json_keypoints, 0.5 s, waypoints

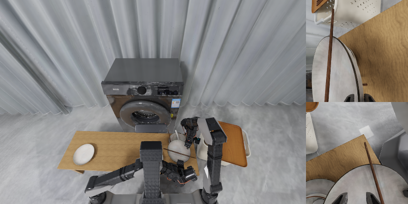R 245 -263 495, -29 1 -96, -82 50 26, 17. L 149 -184 444, 68 -15 -71, -69 16 -70, 7. Camera -90 -29 1393, 66 2 -75, 0 -100 -3
{"right": {"points": [279.8, -264.3, 610.1, 260.3, -272.6, 490.5, 229.4, -253.7, 500.1]}, "left": {"points": [66.7, -165.9, 529.4, 139.6, -182.3, 434.6, 158.2, -186.6, 453.4]}}

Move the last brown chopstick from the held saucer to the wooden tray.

{"right": {"points": [262.6, -197.3, 608.3, 243.2, -212.7, 489.3, 207.8, -201.6, 499.9]}, "left": {"points": [66.8, -165.8, 529.5, 141.9, -182.9, 436.9, 155.8, -186.1, 450.9]}}
